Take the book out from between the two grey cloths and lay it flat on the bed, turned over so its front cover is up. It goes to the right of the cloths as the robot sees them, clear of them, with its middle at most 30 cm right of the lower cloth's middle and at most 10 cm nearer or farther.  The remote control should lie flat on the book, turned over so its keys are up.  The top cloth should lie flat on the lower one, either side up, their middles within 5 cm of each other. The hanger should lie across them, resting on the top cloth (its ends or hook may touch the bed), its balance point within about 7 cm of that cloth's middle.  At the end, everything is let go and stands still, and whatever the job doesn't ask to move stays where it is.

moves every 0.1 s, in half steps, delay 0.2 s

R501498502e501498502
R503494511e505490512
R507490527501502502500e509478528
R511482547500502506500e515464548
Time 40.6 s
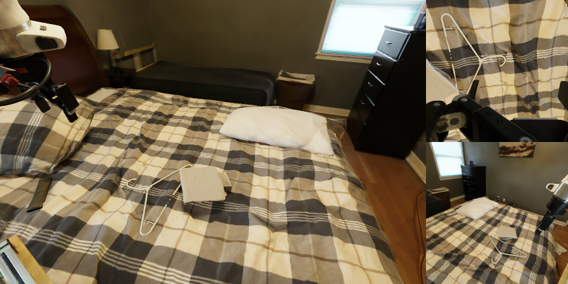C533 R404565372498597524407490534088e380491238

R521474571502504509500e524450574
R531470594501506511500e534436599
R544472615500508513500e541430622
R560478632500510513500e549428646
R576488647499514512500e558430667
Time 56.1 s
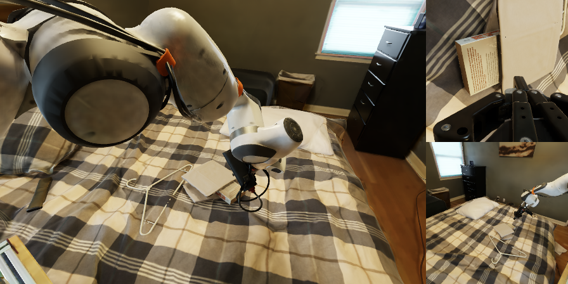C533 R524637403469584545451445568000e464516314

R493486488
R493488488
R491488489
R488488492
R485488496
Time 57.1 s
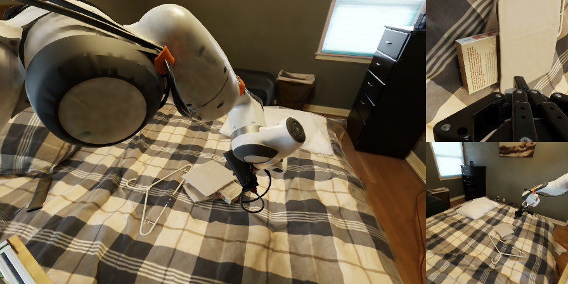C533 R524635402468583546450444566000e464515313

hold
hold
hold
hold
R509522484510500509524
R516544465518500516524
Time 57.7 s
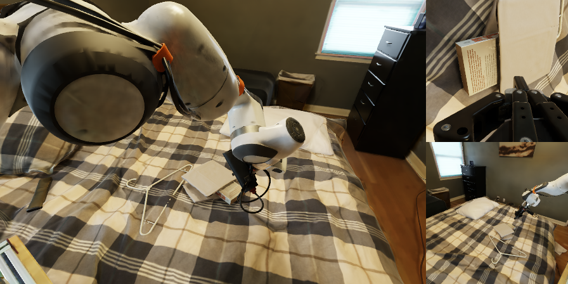C533 R523635402468583546450444566000e464515312

R521554458522500517521
R528568454525500520535
R530570463525500520525
R530564475524500517524
R528554489521502514515
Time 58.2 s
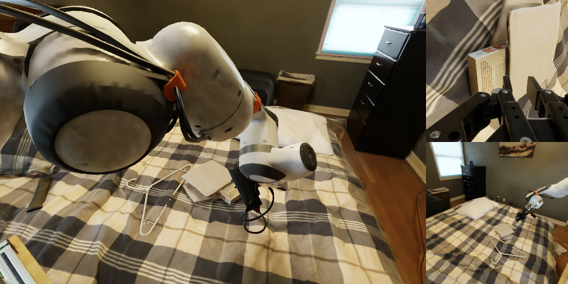C533 R524640394462576552454435561024e467518307

R522548504516502509513
R517544513511500505508
R514540517507500504507
R512536516505500504500
R513534514
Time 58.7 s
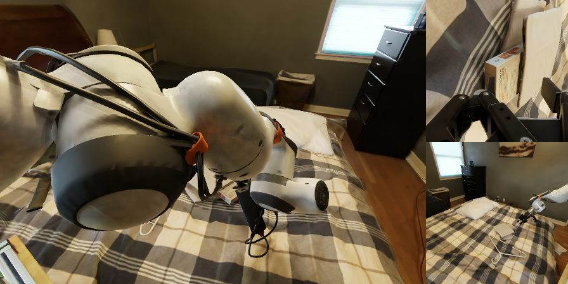C533 R526649388456566561461425553056e474529301

R514534510505500504500
R514534510
R512534508
R512530508
R512524508
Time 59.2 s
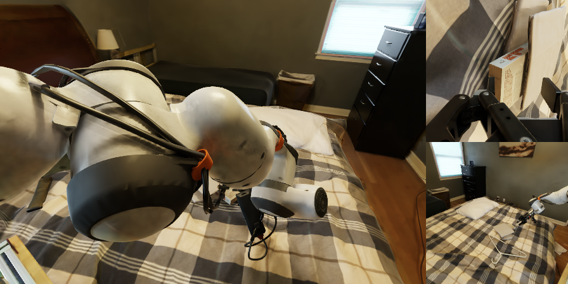C533 R526652389454564562462423552056e476533301

R512520508
R512516508
R510514507
R510514507
R508514507
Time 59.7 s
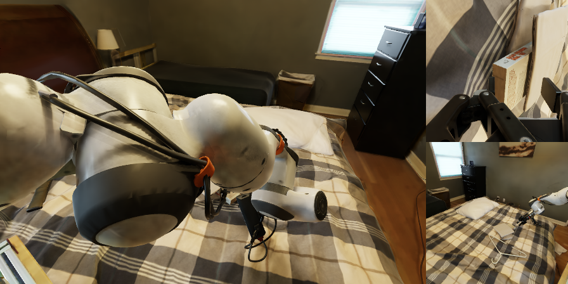C533 R526654389454564562462423551056e476535301

R505512504
R503510503
R501504502
hold
hold
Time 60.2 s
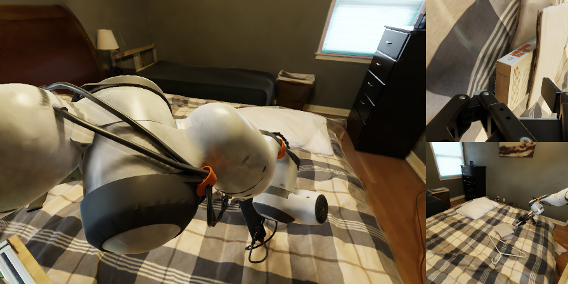C533 R527656390454563563463422550056e477538302

hold
R497500497
R497500495
R497500495
R497500495
R497500495
R497500495
R489518509498502501500
